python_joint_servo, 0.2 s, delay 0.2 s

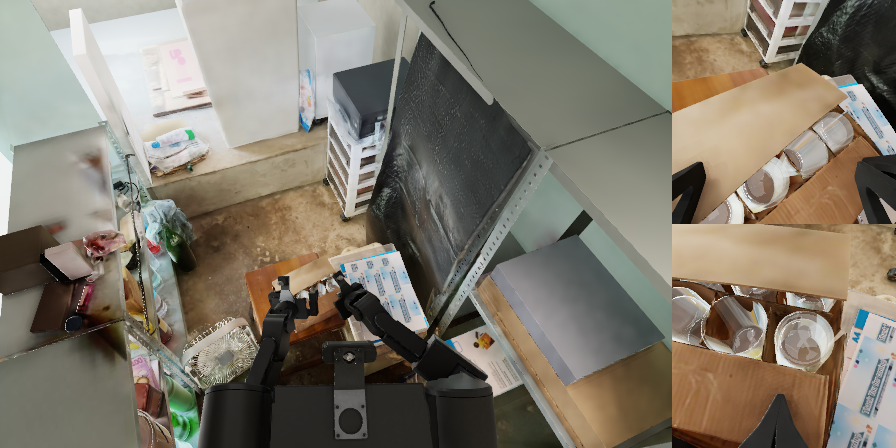R joints -21 19 51 -100 -25 -14 57, 413 -7 78, 53 41 -74, 61 -79 0, 0. L joints -1 -11 -19 112 25 16 -47, 409 111 119, 78 -33 -54, -18 -94 30, 98. Camera -110 39 1289, 55 -3 -84, -3 -100 2
right.servo_j([-0.365, 0.324, 0.896, -1.752, -0.445, -0.251, 0.994])
right.gripper.move(0.000)
left.servo_j([-0.022, -0.195, -0.336, 1.959, 0.431, 0.286, -0.824])
left.gripper.move(0.098)

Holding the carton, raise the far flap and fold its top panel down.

right.servo_j([-0.367, 0.318, 0.903, -1.732, -0.444, -0.255, 1.018])
left.servo_j([-0.069, -0.179, -0.357, 1.970, 0.416, 0.292, -0.806])
